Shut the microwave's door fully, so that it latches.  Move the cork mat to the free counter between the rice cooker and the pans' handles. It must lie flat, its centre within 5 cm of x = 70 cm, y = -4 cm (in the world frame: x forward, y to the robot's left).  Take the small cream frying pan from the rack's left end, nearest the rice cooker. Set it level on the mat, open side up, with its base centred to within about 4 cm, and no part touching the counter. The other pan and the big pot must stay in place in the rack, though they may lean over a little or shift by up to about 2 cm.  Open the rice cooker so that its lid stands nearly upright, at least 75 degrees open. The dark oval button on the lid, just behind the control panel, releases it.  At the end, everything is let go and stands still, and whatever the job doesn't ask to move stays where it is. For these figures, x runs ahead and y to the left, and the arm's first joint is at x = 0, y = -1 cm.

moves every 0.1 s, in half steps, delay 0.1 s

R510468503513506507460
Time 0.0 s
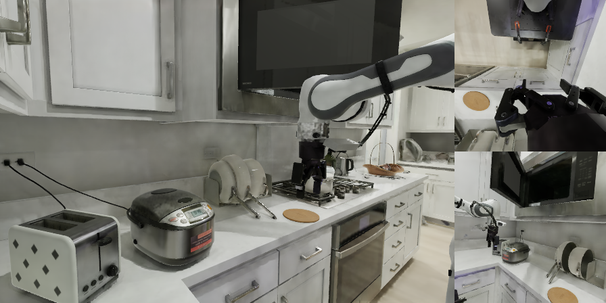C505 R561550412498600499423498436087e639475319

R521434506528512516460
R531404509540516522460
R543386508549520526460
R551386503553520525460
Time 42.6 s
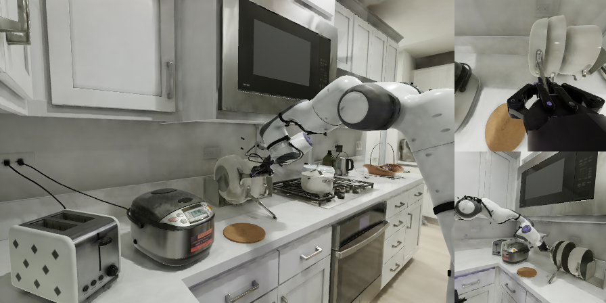C505 R531555524443554562575503566012e591483381

R556490392
R558488386
R551486401
R551488397502494504490
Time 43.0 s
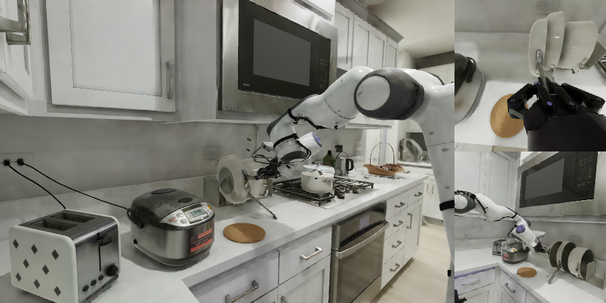C505 R536556514444555562575503566012e596478374

R553490397504490504490
R545500405510476503490
R538508414514464503490
R529512427520456502490
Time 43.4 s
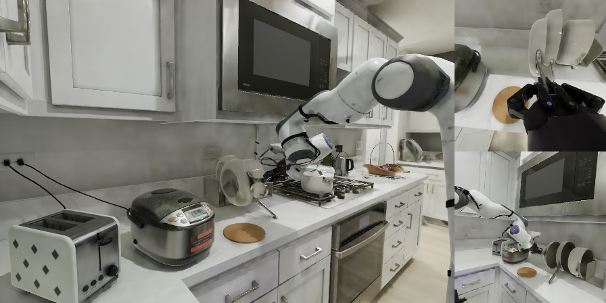C505 R542557505442555561572499569012e602474369

R526514437524452504490
R525510441530456501490
R521506442534460501490
R518502438540464498490
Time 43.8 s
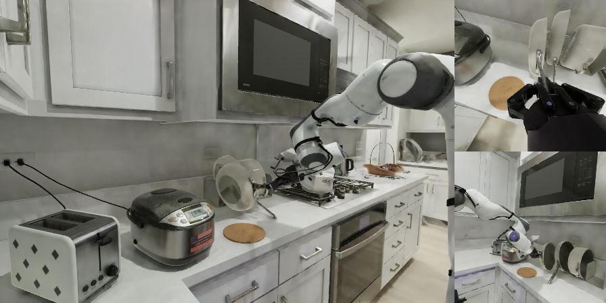C505 R547563501434552554556487582012e605474368

R516498436544466498490
R518496434548470498490
R522492434550472497490
R524490433550472499490
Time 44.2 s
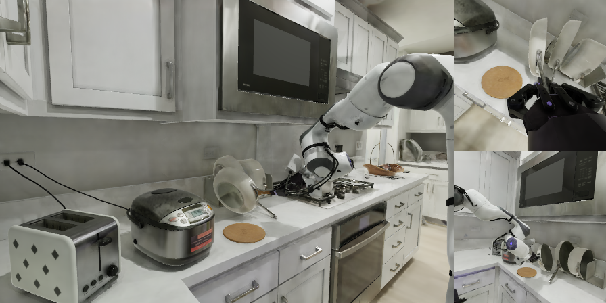C505 R550569498431548554541465584012e607474369

R524488433550472499490
R524486433550472499490
R522486434552474501490
R520488434552474501490
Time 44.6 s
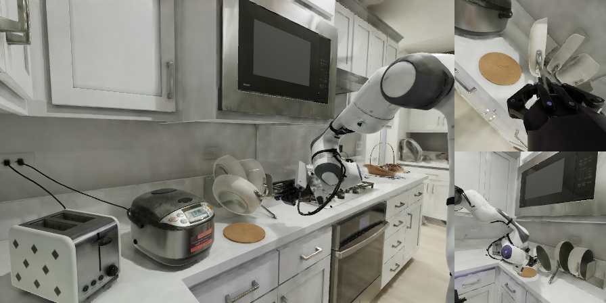C505 R555574494428542555525442578012e608473368

R518490434553476503490
R518492436553476503490
R516494438553476503490
R517498442553478503490
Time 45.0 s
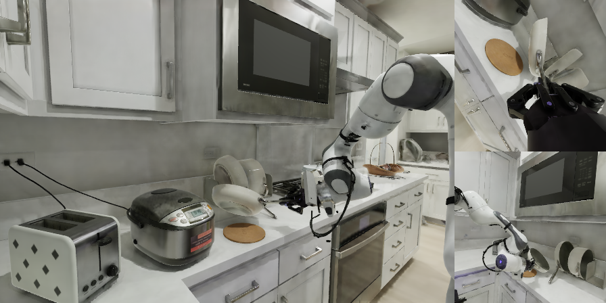C505 R559578489424536555510423563012e610473369

R515502444551478503490
R513506447550478501490
R513508449550478501490
R513508449551478503490
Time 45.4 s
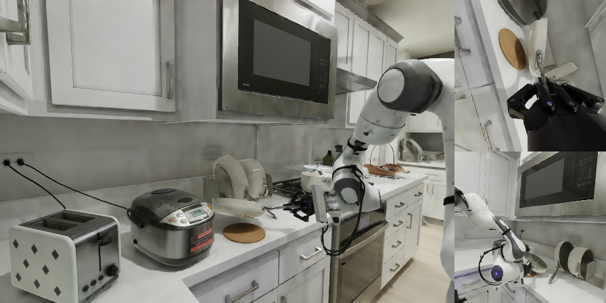C505 R562583485420529553495410543012e610475372

R513508447551478503490
R511508445549478504490
R511508445547480504490
R505494449533484509490
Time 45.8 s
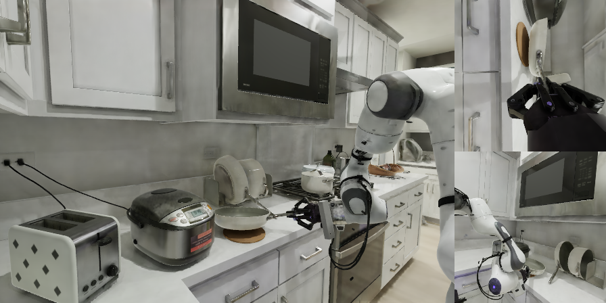C505 R565589483417524550483403519012e609478378

R502492454523488512490
R500494456515492513490
R498498456511492513490
R498498458507494513490
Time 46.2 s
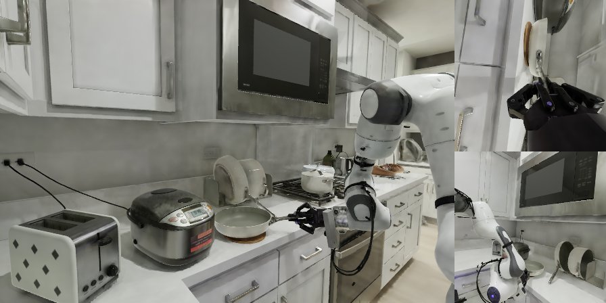C505 R566591481415520548481402505012e608480383

R498502458503494512490
R496506460501496512490
R496510460501496510490
R496514460501496510490
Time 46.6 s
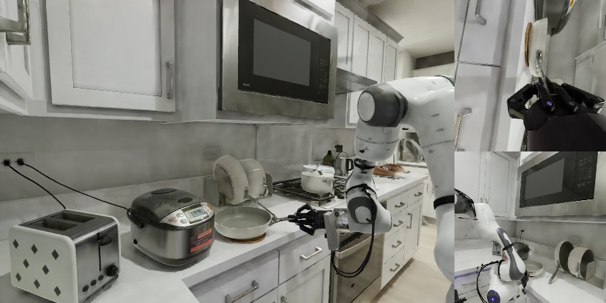C505 R566592481414518548482402503012e607481384

R496516460501498510490
R496514458499498510490
R496512458499498508490
R496510458499498508490
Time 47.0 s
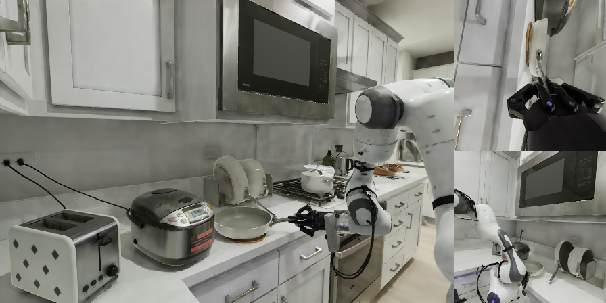C505 R566593481413516547483402503012e607482386

R496508458499498506490
R496508458501498506490
R496508458501498506490
R496508460499498506490
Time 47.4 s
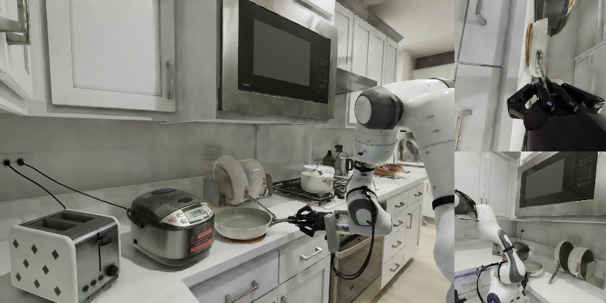C505 R566594481413516547483401503012e607482386

R499504468499500506490
R500502478
R501500488
R501500494
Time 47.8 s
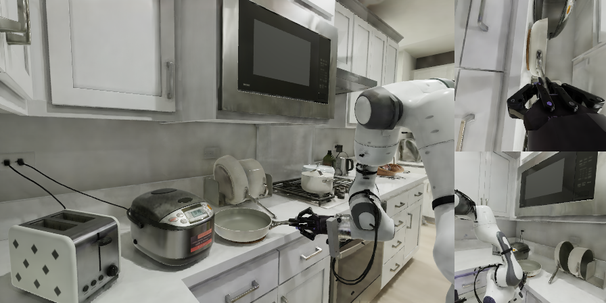C505 R565595477413514546486401502012e607482386

hold
hold
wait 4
R500498504
R500498504498500500524
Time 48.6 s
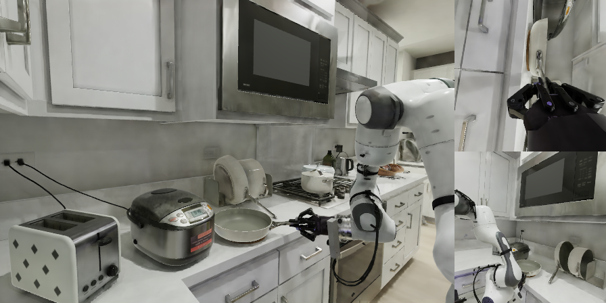C505 R566595476413513547486401502012e607482386

R500498504498500500524
R502498504500500500524
R504508502500500496515
R504516500500500496507
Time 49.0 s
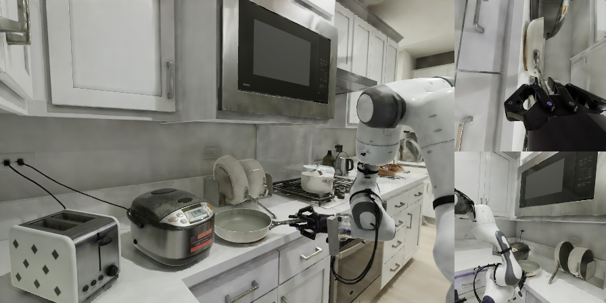C505 R565592476412512547488401503033e608482385

R504518500
R502516502
R502514502
R500514502
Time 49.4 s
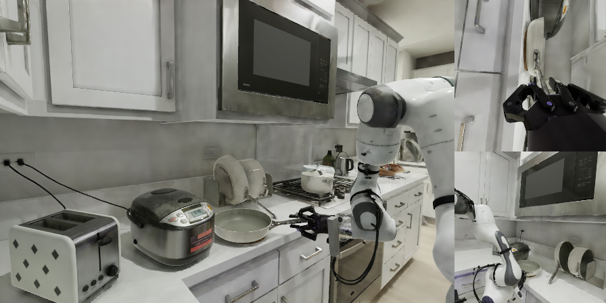C505 R566593476413512547488401503037e608482385

R500510502
R498508504
R498504504
R510498477
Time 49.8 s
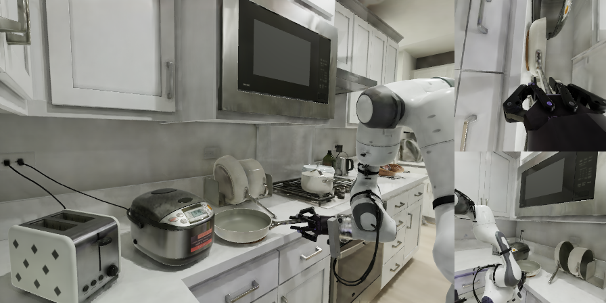C505 R566594476413513547487401503037e608482386

R521494448
R523494444
R521462426502498498463
R516430414504498498463
